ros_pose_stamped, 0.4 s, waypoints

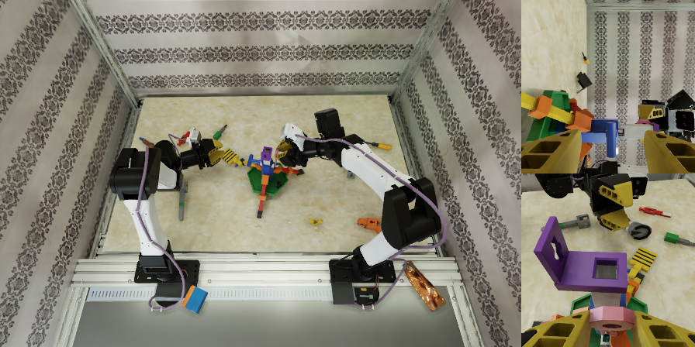R 322 -55 207, 17 85 -49, 98 -21 -1, 27. L 381 151 139, 32 -95 0, 0 0 100, 43. Camera -173 -11 966, 49 2 -87, 0 -100 -2
right_pose: {position: {x: 0.3221, y: -0.0555, z: 0.2067}, orientation: {x: -0.672, y: -0.541, z: -0.388, w: 0.323}}
right_gripper: {position: 0.0269}
left_pose: {position: {x: 0.3814, y: 0.1514, z: 0.1389}, orientation: {x: 0.699, y: 0.117, z: 0.115, w: 0.696}}
left_gripper: {position: 0.0427}

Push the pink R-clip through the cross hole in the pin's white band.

right_pose: {position: {x: 0.3233, y: -0.0570, z: 0.2067}, orientation: {x: -0.677, y: -0.538, z: -0.391, w: 0.316}}
right_gripper: {position: 0.0000}
left_pose: {position: {x: 0.3814, y: 0.1513, z: 0.1391}, orientation: {x: 0.699, y: 0.116, z: 0.115, w: 0.696}}
left_gripper: {position: 0.0437}
